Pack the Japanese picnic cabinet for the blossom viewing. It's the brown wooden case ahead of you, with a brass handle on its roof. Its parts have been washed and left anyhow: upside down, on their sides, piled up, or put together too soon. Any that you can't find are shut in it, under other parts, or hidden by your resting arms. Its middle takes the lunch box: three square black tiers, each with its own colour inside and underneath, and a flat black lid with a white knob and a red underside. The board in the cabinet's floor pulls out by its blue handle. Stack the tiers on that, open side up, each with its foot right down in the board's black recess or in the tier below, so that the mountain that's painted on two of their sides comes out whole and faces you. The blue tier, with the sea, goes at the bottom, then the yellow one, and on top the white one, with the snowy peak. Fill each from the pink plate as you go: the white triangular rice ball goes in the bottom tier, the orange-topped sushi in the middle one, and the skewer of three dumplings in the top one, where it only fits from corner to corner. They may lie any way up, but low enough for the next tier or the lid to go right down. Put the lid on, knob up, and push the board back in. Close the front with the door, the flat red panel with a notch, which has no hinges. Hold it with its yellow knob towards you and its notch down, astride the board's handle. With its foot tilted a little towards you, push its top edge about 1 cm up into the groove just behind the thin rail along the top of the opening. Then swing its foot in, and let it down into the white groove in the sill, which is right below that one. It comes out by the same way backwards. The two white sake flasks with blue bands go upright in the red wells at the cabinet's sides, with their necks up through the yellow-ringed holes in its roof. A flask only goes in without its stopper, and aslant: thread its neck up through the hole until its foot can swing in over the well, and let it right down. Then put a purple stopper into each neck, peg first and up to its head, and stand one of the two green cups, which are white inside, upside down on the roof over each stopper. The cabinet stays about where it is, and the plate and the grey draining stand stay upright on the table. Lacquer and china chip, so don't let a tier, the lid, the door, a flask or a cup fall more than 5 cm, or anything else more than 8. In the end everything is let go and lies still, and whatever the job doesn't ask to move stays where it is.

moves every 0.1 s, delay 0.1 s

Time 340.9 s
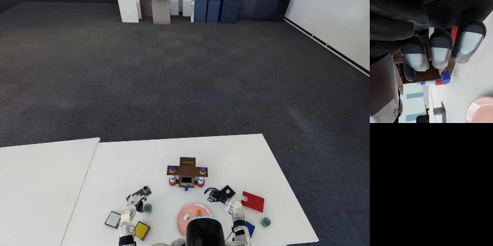C547 R534751359406484471533474409033e568737303 L451761351550586503494500600049e449732282

L497502497
L497501498
L498500499
hold
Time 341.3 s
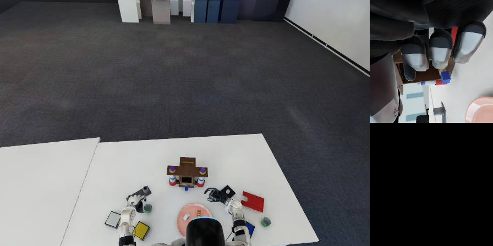C547 R534751359406484471533474409033e568737303 L451762350550586503494501600049e449732282

hold
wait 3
L504508501
L508515501
L511519501
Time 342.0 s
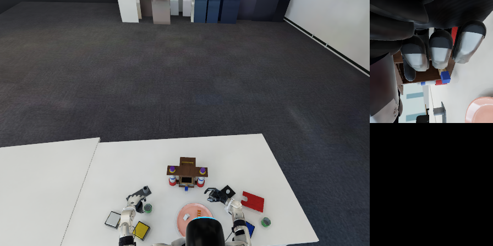C547 R534751359406484471533474409033e568737303 L451763350550587503493500600049e449732282

L511518501
L509514501
L507511501
L506507502
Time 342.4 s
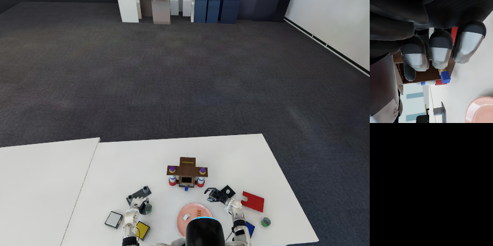C547 R534751359406484471533474409033e568737303 L454769350550587503493501600049e452734282

L505504501
L504502501501500500460
L503501501501500500460
L503501501500501500466
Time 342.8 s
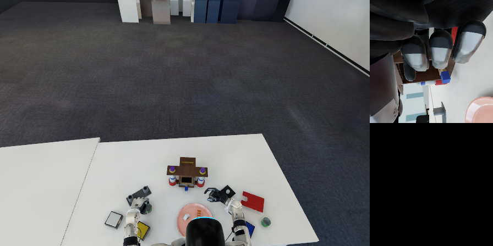C547 R534751359406484471533474409033e568737303 L454770350549587504493500600038e452735282

L503501500500501499466
L503501500500501499466
L503499500
L502498500
L502498500
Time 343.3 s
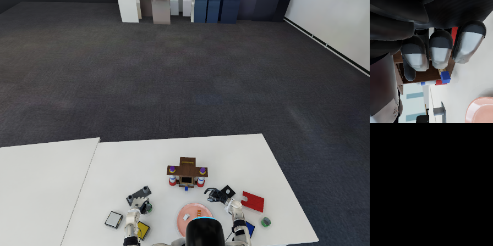C547 R534751359406484471533474409033e568737303 L455770351549587504493500600038e452735282

L501498500
hold
hold
hold
R490492503499504508519 L500494500
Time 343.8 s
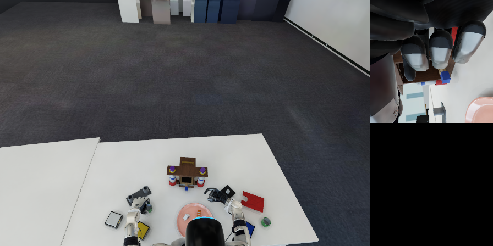C547 R534751359406484471533474409033e567737302 L455770350549587503493500600038e452735282

R481485507498507516519 L500490500
R474478511497509524509 L500482500
R473477513496510526500 L500477500
R474480509496508520500 L507472503502501497490
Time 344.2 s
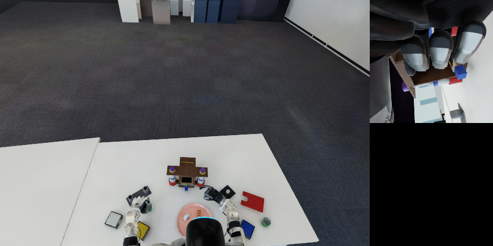C547 R527747362408466480529476407050e563739301 L455766350550587503494500600038e452735282

R475482504497505512500 L514471507504503493490
R478485500498502506500 L532475512508507485490
R479487497499499503500 L546478516511510478490
R486492497 L556480517513512472490
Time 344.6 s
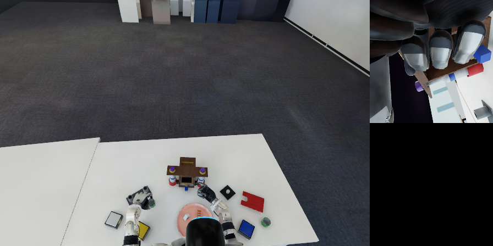C547 R520741364412454488526477406050e558742300 L462757353559580506498494600038e452735284

R492495497 L559481517513512469490
R495498497 L558479514512512467490
R496498498 L557476511511513466490
R496498498 L554472507511513466490
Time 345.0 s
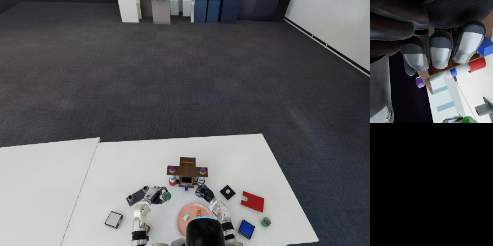C547 R518740363412454487526476406050e557742299 L482750360585551507505477597038e459740289

R496498498 L553470504511513466490
R497498498 L546470501510512469490
L539471498510511471490
L528476497508508478490
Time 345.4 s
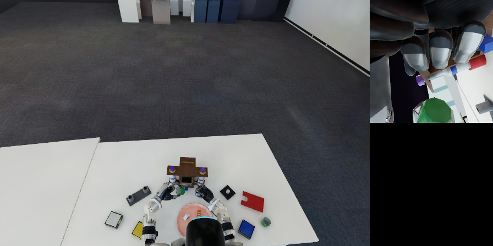C547 R517740363413453487527477407050e557742299 L499740362599514499506462592038e467743295

L521481497506506483490
L512488498504504491490
L508493498502503495490
L506496499501502498490
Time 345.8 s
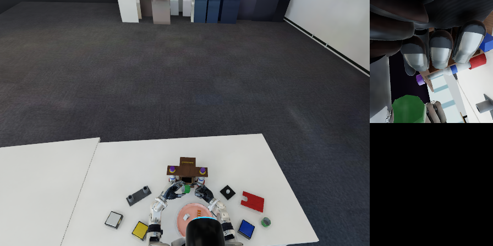C547 R517739363413452486527477407050e557742299 L504735362600497495503456590038e472743297

L506496499
L506496499
L506496499
L504497499
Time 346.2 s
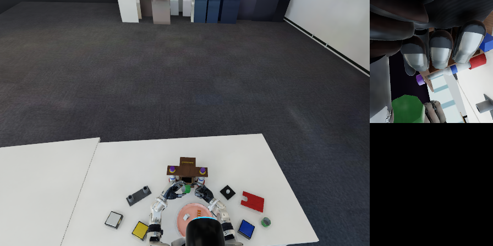C547 R517739363413452486527477407050e557742299 L505735362600496495503456590038e472743297

L502498499
hold
hold
hold
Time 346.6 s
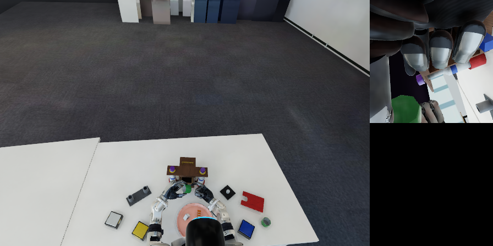C547 R517739363413452486527477407050e557742299 L505734362600495494504455589038e472743297

hold
R492496499500500501500
R484492498
R481490497500499502500
R482491497
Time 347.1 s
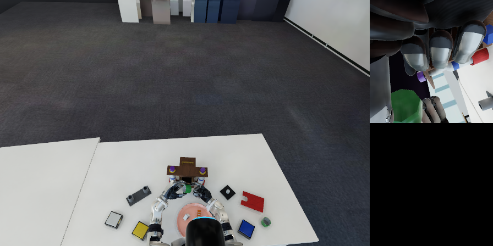C547 R514738362414451487528477407050e555743299 L506734362600495494504455589038e472743297

R486494497
R489496498501499500500
R493498499
R495500499
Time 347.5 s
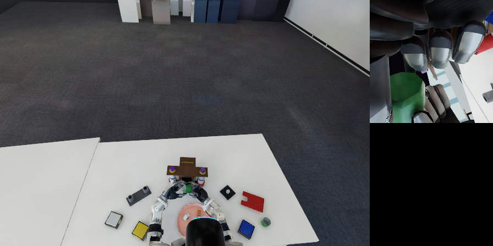C547 R509735361415449486529477407050e554743299 L506734362600495494504455589038e472743297

R498500500500500499460
R498500500501500499460
R499501500500500499464
R499501500500500499464
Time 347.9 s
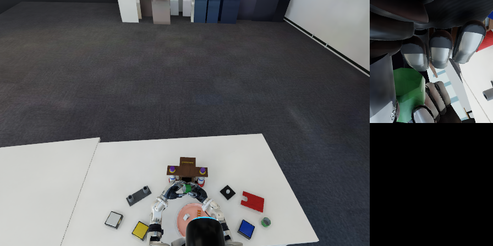C547 R508735361416448485530478407040e553743299 L505734362600495494503455589038e472743297

R499501500500500499464
hold
hold
hold
hold
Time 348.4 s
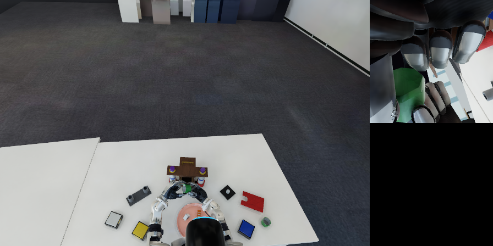C547 R508735361415449485530478407039e553743299 L505734362600495494503455589038e472743297

L501500500501501500517
L501500500501501500517
L494499502500500500513
L485500505
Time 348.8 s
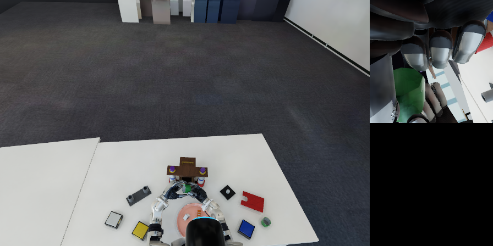C547 R508735361415450486529477407039e553743299 L506734361600496492505454588046e472743298

L476500508
L470500510
R500496501506497492490 L470495509
R500493502512493484490 L471490507500499498500
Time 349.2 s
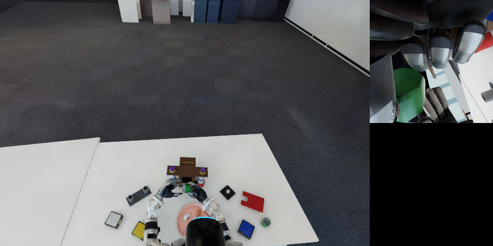C547 R508735361414451485529478407039e554743299 L499733363600496492505454589046e468742299

R501491503518491475490 L481476500500501496500
R503491502519490472490 L489464495500502494500
R505493502519491471490 L490456489499500496500
R506494502518492473490 L487455487497498499500
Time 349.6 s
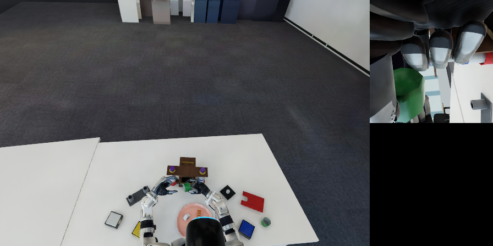C547 R509732362407481467535489407039e560739306 L493724363599492490505453588046e465740300

R507495503517493475490 L489462489498497503500
R509495504516494476490 L492470492500496505500
R510495505516494477490 L494485497500496503500
R511495506515495477490 L495494500499497501500
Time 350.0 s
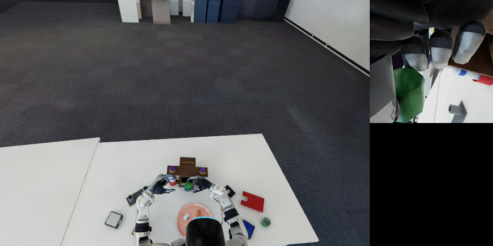C547 R511730363411516457543496410039e565732312 L491712358599495491506454588046e460739297

R512495508515496477490 L495499503
R513496509515497477490 L495501503
R514495512515497477490 L495501503
R515495514515498476490 L495501503
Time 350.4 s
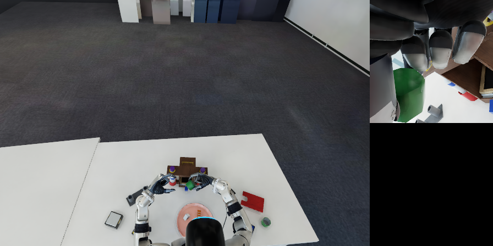C547 R514729365423547457549499413039e569726317 L491711358600495491505454589046e460738297

R517494519515499475490 L496501503
R519494522515500474490 L497501502
R521491528516501473490 L498500501
R523489531516503471490
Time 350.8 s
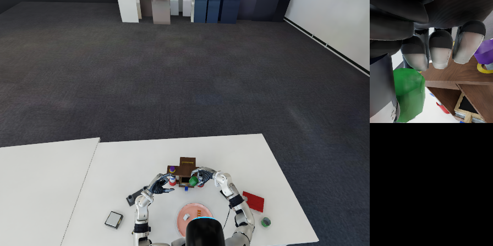C547 R518727371443575465552500415039e570717322 L490711359600495493504454589046e459738297

R523488532516504472490
R524488532515505474490
R524490530513505476490
R523491528512506478490
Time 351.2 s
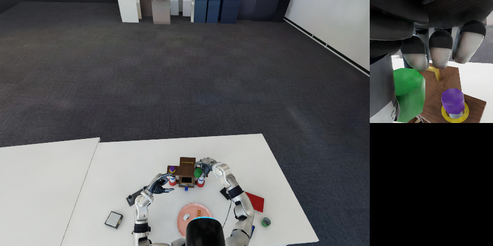C547 R524724381471594482551500414039e568708327 L490711359600495493504455589046e459738297

R518497522510505483490
R514501516508504488490
R510502511505503494490
R506500507504502498490
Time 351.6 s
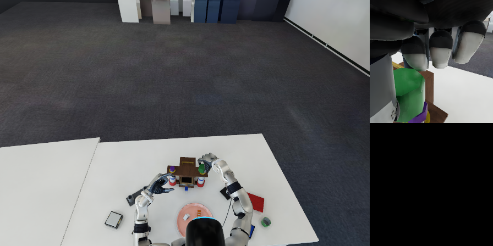C547 R529725387490599492548498413039e565704329 L490711359600495493504455589046e459738297

R504496506503502500490
R503494505503501501490
R503493504503501501490
R503492504503501501490
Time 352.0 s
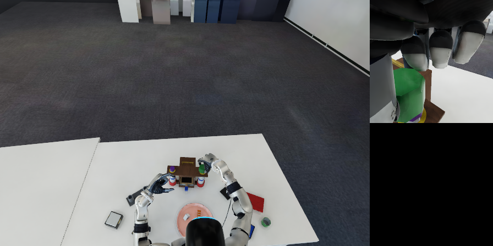C547 R529727388492599492549497413039e565705329 L490711359600495493504455589046e459738297

R503492504503502501490
R504492504503502501490
R503493504
R502495502
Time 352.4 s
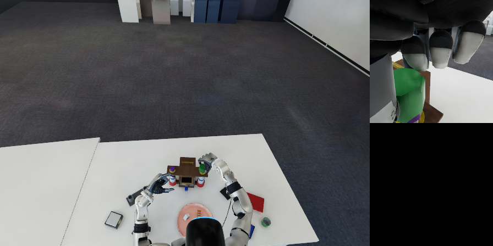C547 R529726388491599494548499413039e565705329 L490711359600495493504455589047e459738297

R502497502
R501498501
hold
hold
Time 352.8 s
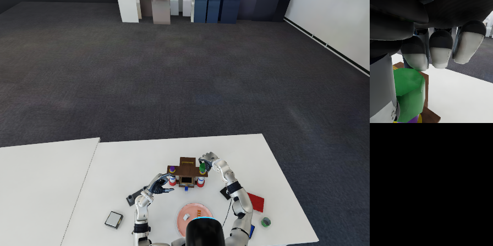C547 R530725389491599495548500412039e565704329 L490711359600495493504455589047e459738297

hold
R500503500
R500505500
R500508500
R500510500
R500511499500500500490
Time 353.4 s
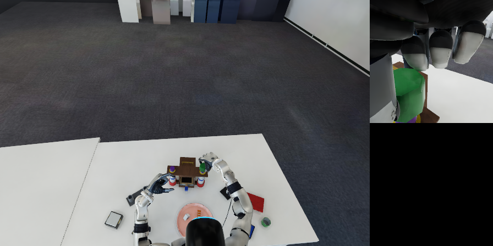C547 R530726389490599496548501412039e566705329 L490711359600495493504455589047e459738297

R500511499
R499511499
R499510499
R499512499
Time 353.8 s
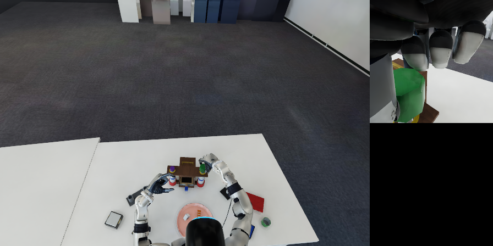C547 R530728389490599497547502412039e566706329 L490711359600495493504455589047e459738297

R499512499
R498512499
R499512499
R499510498
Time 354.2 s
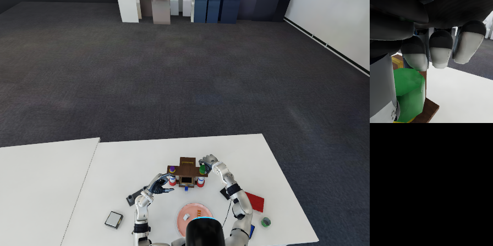C547 R530731389490599497547502412039e566708329 L490711359600495493504455589047e459738297

R499508498
R498506498
R498505498
R498504498
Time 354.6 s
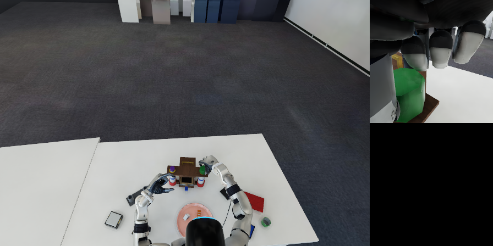C547 R531733389490599497547502412039e566708328 L490711359600495493504455589047e459738297

R498504498
R498504498
R498504498
R499503499
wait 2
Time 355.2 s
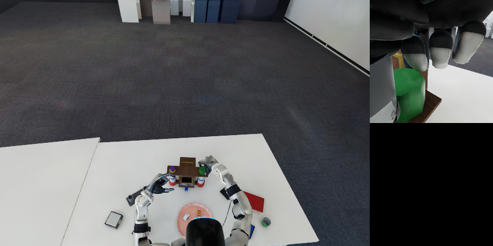C547 R530733389490599496548501412039e566709328 L490711359600495493504455589047e459738297

R500501500500500500517
R500500500500500500517
R500494500500500500513
R501488500
R501478500
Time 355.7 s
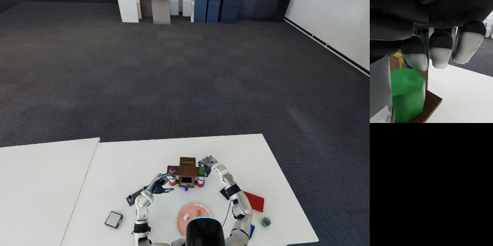C547 R530733389491600496548501412048e566708328 L490711359600495493504455589047e459738297

R500471500
R506475498500503503500
R512483496499505505500
R521495493499509507500
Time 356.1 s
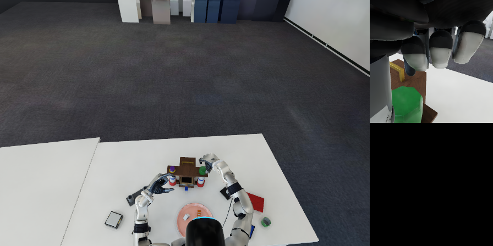C547 R532726388491600496546501411048e567706328 L490711359600495493504455589047e459738297

R526505491498511508500
R534512487499514508500
R537514484501516508500
R542515481503519507500
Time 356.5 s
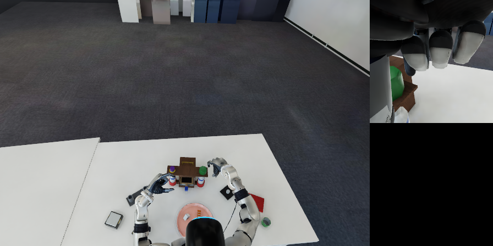C547 R543731385484598495532500405048e574710322 L490711359600495493504455589047e459738297

R544514479505520506500
R546514477506521504500
R547514476507521503500
R547514476506522503500
